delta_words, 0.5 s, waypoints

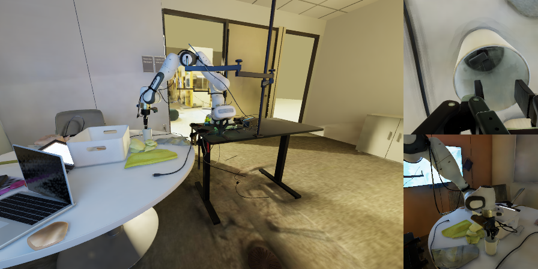R -498 323 1261, -9 100 -2, 28 0 -96, 38. Camera 445, 0 30 96, 100 0 0

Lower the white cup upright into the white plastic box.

R right 26 up 15 near 26 tipnear 5 tipleft 16
